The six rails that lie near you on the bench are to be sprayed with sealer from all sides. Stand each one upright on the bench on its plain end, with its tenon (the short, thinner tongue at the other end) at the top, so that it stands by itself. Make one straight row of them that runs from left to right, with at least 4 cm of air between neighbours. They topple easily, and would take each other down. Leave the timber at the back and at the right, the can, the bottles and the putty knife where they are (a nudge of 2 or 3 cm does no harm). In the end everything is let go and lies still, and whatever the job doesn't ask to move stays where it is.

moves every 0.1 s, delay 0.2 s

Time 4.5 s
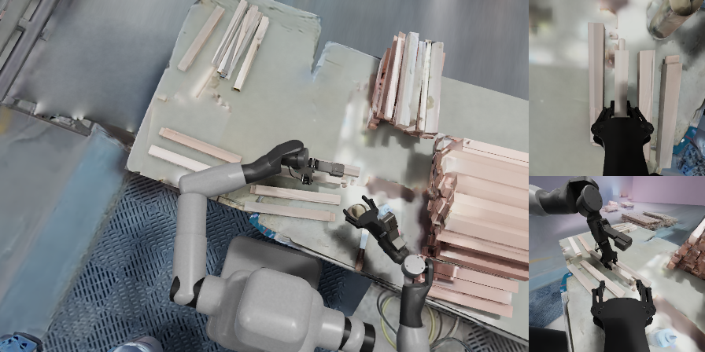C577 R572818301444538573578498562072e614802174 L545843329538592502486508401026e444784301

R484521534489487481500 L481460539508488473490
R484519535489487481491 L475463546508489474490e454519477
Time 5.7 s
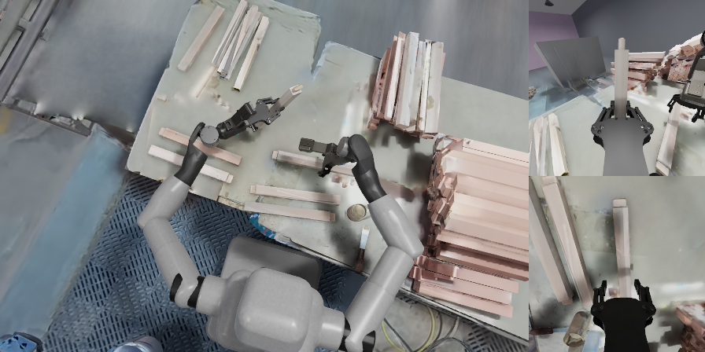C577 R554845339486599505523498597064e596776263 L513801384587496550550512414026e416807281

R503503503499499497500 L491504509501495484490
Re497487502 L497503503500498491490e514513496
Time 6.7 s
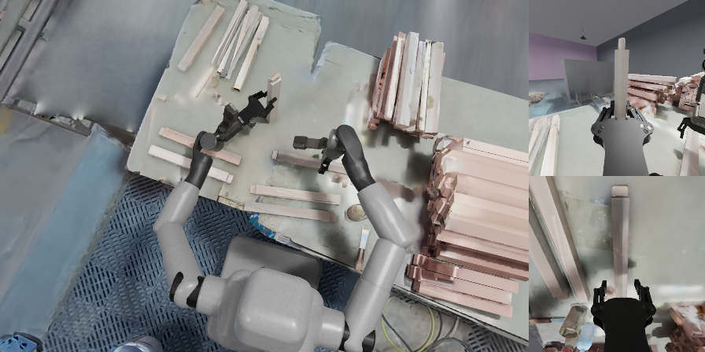C577 R555847341492600502521500598064e590769267 L508802389579475556558500419026e423815278

L501498499
hold
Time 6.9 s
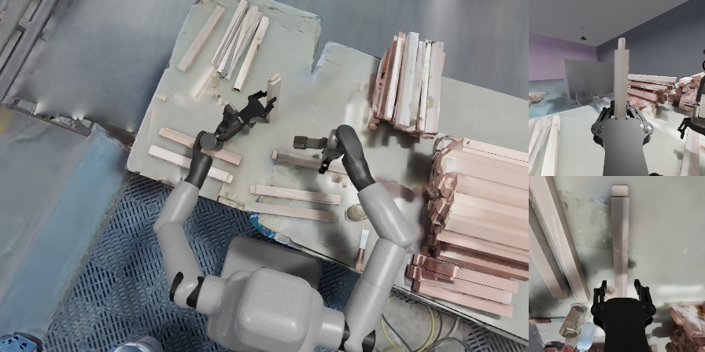C577 R555847341492600502521500598064e590769267 L508802389579474556558500419026e423815278

hold
hold
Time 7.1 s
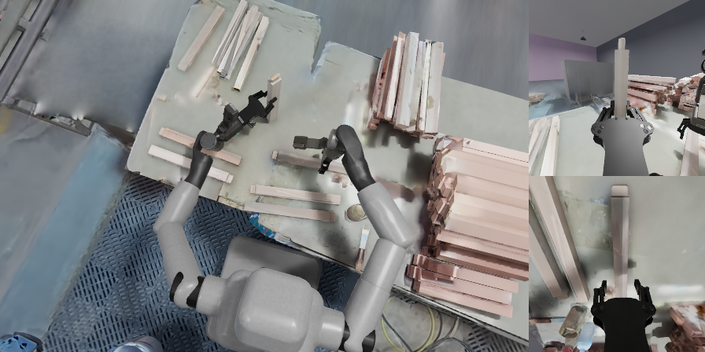C577 R555847341492600502521500598064e590769267 L508801389579474556558500418026e423815278

R500507501 L500506500
R500514501 L500512500
R500521500 L500516500
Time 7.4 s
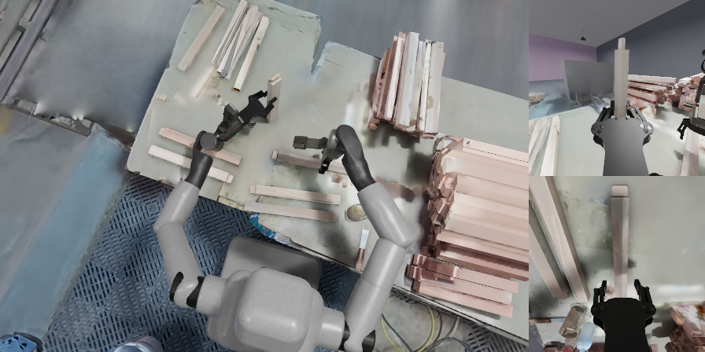C577 R555847341492600502521500598064e590769267 L508801389579474556558501418026e424815278

R500524500 L500515500
R500522499e494503502 L500512500
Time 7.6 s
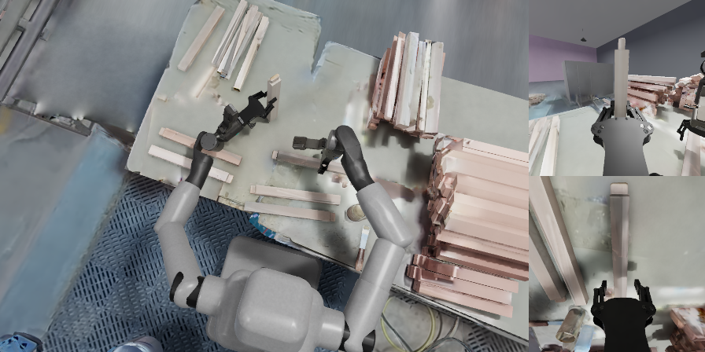C577 R555851341492600502521500598064e589771268 L508804389579474556558501419026e424816278

R501519499e495500502 L500509500
R504512500500500499492 L500507499
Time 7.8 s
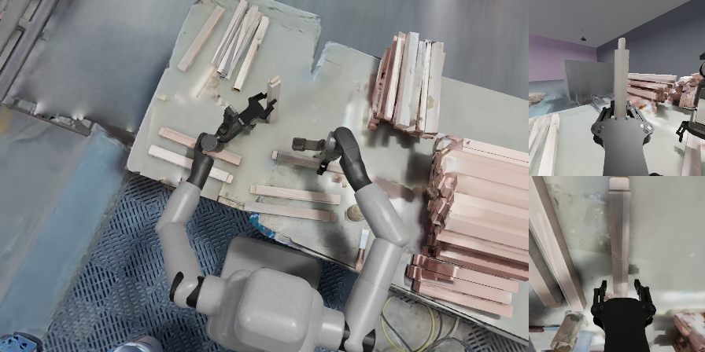C577 R554857341491600502521500598064e588772268 L508806389579474556558501419026e425816278

R502508500500501500492 L501506499
R500505499500501500460 L501505500499501500527
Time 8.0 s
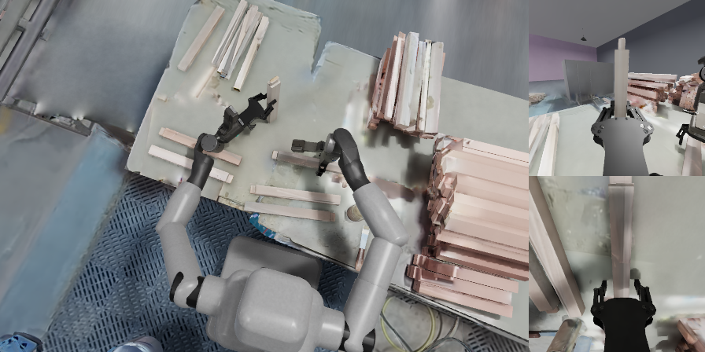C577 R555858341491600502521500598059e588773268 L508807389579474556558501419026e425816278

R500503500499500500460 L501505500499501500527
R500502500499500500460e497496502 L500505500499500500523
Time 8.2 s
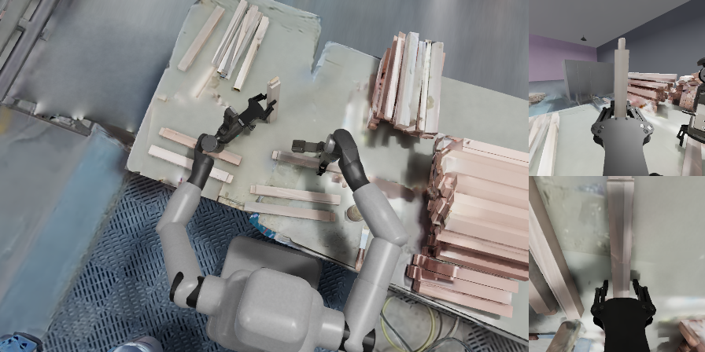C577 R555859341492600502522500598040e587773268 L508807389579474555558500418037e425816278

R501502499500500500465e499495501 L500504500499500500506
R502498499500500500465 L496502497
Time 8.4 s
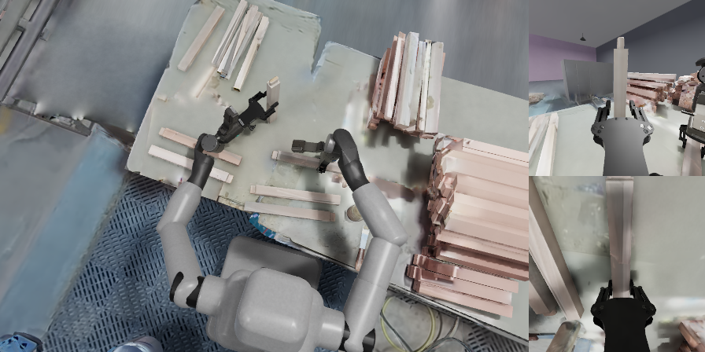C577 R555859341491600502522500598036e587772269 L508807389579473555557500418051e426816278

R501494499500500500465 L492502494499500501500
R500484500503501505490 L484504490497503507500
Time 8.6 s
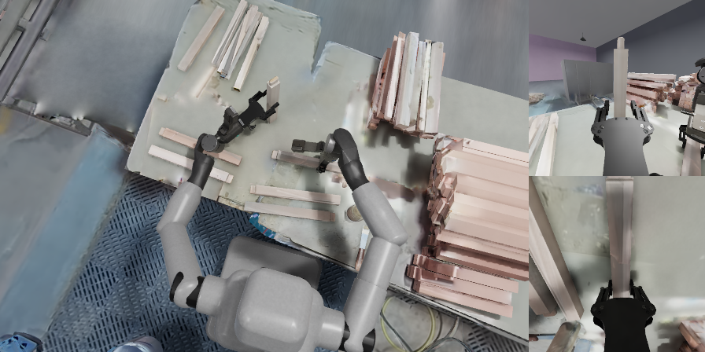C577 R555859341491600502521500598036e587772269 L508807388579473555557500418051e424816278

R499475500507502509490 L478505486494507511500
R498471502512505517490 L471512484492512518500
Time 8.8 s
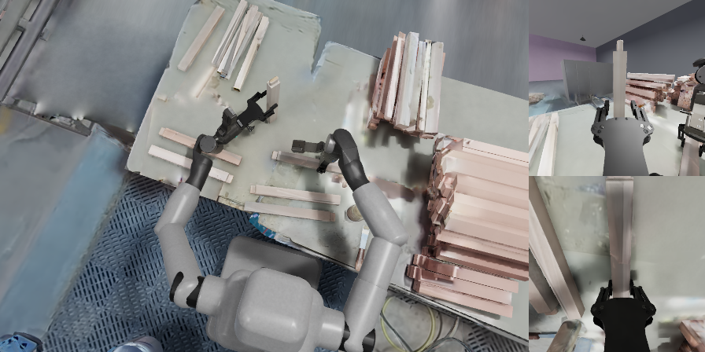C577 R554857341489599503521500598036e590771267 L506808386581477554556500417051e421815277

R492469502516507523490 L469520484490515524500
R492469504518509524490 L463525487492515527500
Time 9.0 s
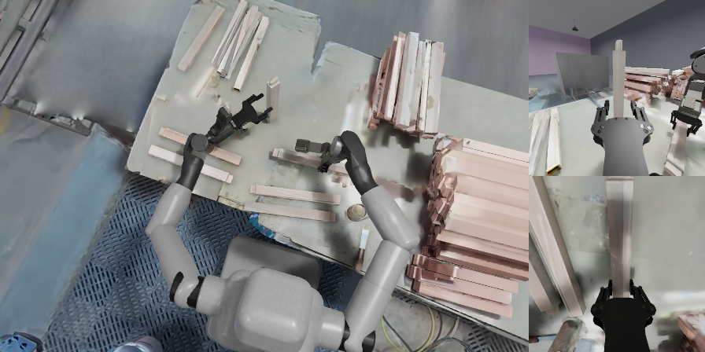C577 R554851342479597512525494597036e599771262 L501810383588490547548501412051e414811277

R489470506518509523490 L460528488495516528500
R486469513518510522490 L453531488497515528500
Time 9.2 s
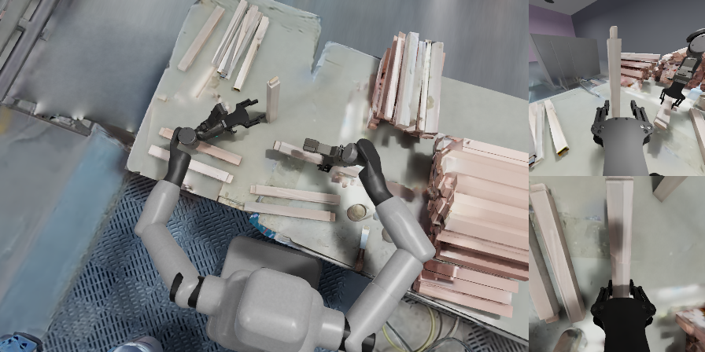C577 R553843344461587531536484592036e610775252 L492816378593515533532506405051e409803279

R485468519518511522490 L448530489499513527500
R483466527519512521490 L442531488501512528512
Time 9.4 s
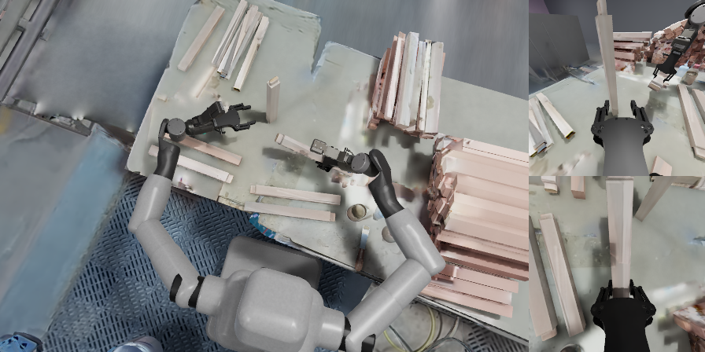C577 R551839346454578542543479588036e614778247 L486821375592530524522509403051e407798281

R483465532519513519490 L440530486502512528512
R480466537518513520490 L438527486503511529508
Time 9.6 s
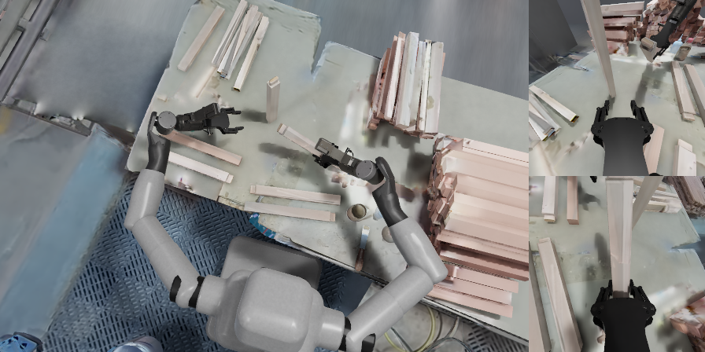C577 R548831352447563557554474580036e616783243 L474828372586548515510513401055e406793283

R478468541517513521490e480536506 L438526486503510529500
R477476542516512522490e471541511 L440523486501510530500
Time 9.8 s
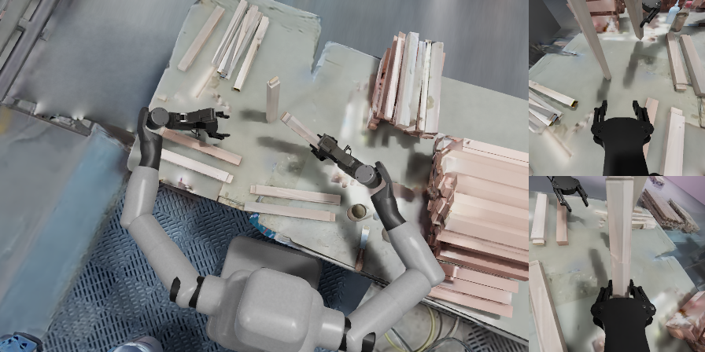C577 R543822362446543572568471568036e613791242 L459835368572568509496517402062e403785283

R478481542515512524490 L442521486500510531500
R481493537512512526490 L450517490499512531500
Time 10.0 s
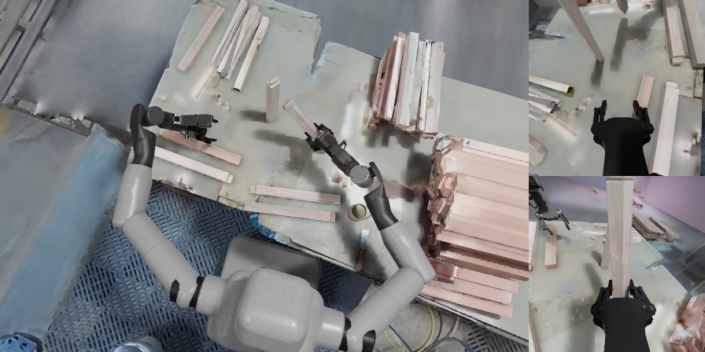C577 R538816371447524581577475558036e607798245 L447840365556582504485516402062e401777284

R483500532511511527490 L457515492498512530500
R490509520507508522490 L472511496497510524500
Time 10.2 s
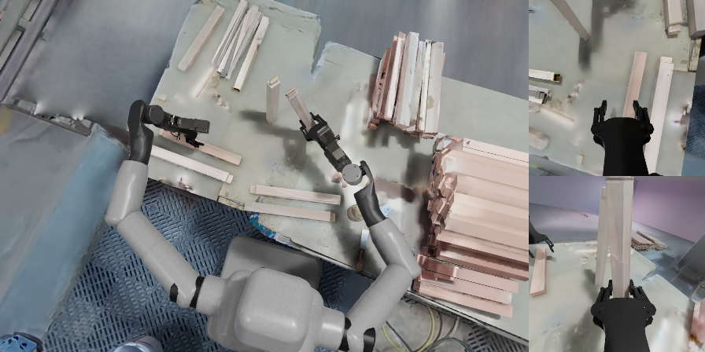C577 R535814377450510586584482551036e601804247 L440843364542591500476512404062e402772285

R495512511504506517490 L484508498497507517500
R500508506501503509490 L491505500498504510500
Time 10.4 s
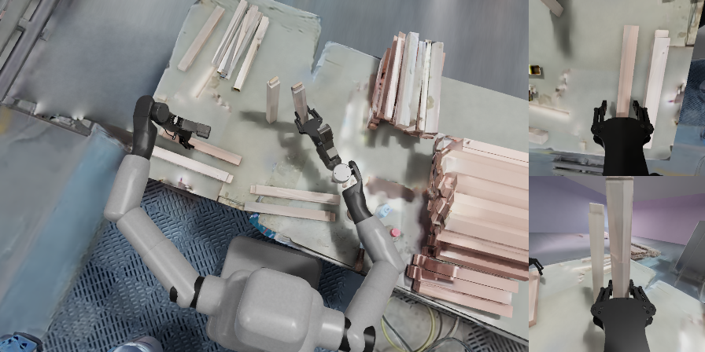C577 R532815381454497589589493546036e594809248 L434846363526597496467505406062e404766288

R499506502500501504490 L495504500499501505500
Re495505499 L496502500
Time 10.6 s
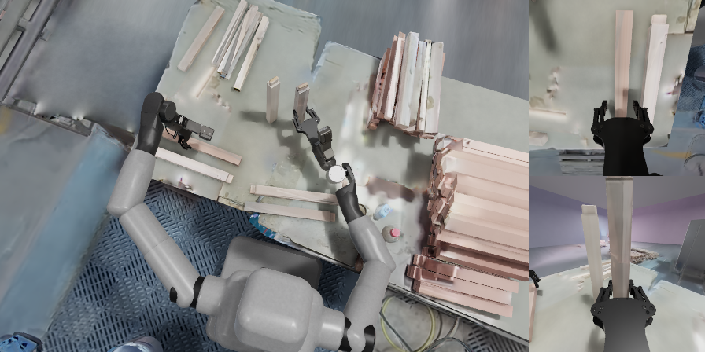C577 R532817383457493590590498543036e590812249 L433846363518598494463501407062e407764290

Re496504499 L498502500e502495501
L498501499e501495501
